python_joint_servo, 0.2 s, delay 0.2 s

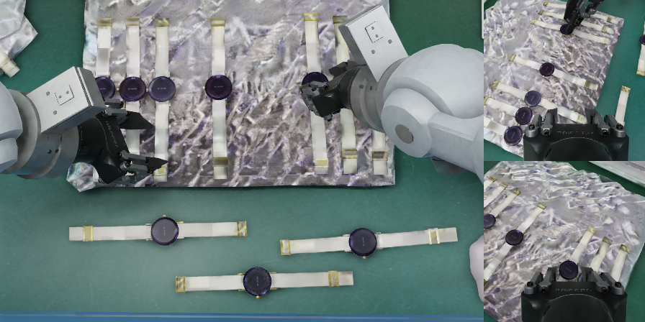R joints 23 63 -100 80 112 -22 14, 604 -97 45, 40 25 -88, 54 -84 1, 40. L joints -30 -51 107 -90 -80 19 15, 512 103 70, 19 -43 -88, -92 -39 -1, 47. Camera 309 -8 855, 23 1 -97, 1 -100 -1
right.servo_j([0.394, 1.107, -1.742, 1.395, 1.962, -0.375, 0.241])
right.gripper.move(0.040)
left.servo_j([-0.520, -0.887, 1.871, -1.567, -1.399, 0.331, 0.262])
left.gripper.move(0.047)

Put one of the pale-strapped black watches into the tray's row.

right.servo_j([0.424, 1.158, -1.737, 1.417, 2.030, -0.381, 0.295])
right.gripper.move(0.048)
left.servo_j([-0.540, -0.932, 1.961, -1.527, -1.110, 0.111, 0.527])
